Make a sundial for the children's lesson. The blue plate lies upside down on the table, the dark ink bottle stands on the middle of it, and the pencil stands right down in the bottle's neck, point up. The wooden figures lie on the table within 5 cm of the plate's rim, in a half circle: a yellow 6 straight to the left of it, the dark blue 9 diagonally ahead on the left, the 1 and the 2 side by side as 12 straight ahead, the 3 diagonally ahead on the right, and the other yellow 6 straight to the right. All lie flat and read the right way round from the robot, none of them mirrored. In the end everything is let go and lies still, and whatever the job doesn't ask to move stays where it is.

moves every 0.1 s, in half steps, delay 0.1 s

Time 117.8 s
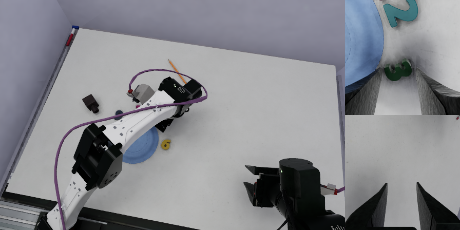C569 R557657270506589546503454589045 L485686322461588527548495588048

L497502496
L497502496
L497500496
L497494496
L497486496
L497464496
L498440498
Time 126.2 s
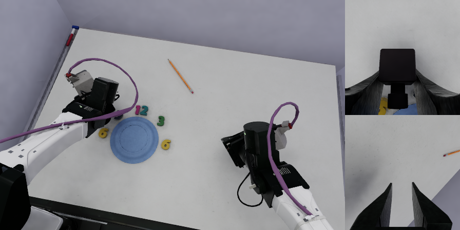C569 R545669299503578562445450566031 L433676329464573558582496557038

R455478618539448470500 L563496435449496465490
R453476619539446472500 L565504433447498465490
R449476616539444472500 L564504431447498465490
R448478614539444472500 L564498429447498465490
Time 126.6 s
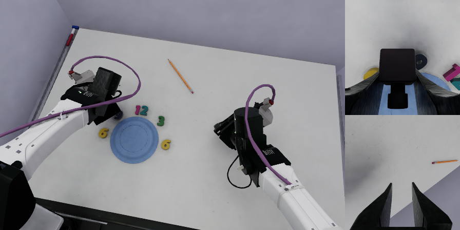C569 R541672311500572569427453549031 L439676325476587542581494558038

R446478612538444473500 L565492433447498465490
R446478610538442474500 L565490435447498465490
R446478610538442474500 L565490433447498465490
R445478608538442474500 L564490429447498465490
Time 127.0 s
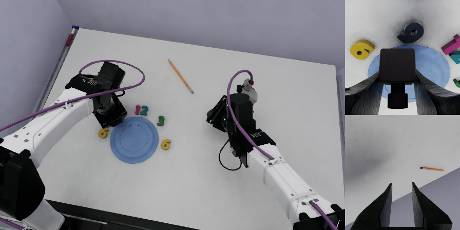C569 R535675327490565576411461522031 L448677318493598518581495559038

R447480608538442473500 L564488429444498464490
R447480608538444473500 L564484429444498464490
R447480606538444473500 L563482433447498465490
R448482603536444473500 L561478434447498465490
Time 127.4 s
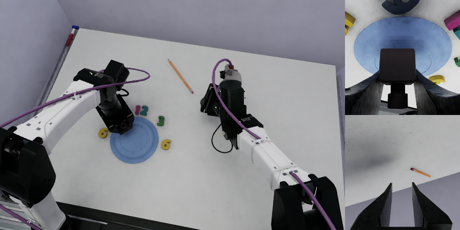C569 R529678341480559579404472496031 L456680312509600496580496560038

R448484600536444473500 L550480442454498472490
R450484593534446475500 L539480450463498476490
R460484569527456481500 L527480460473500485490
R466484555521462484500 L518484468482500489490
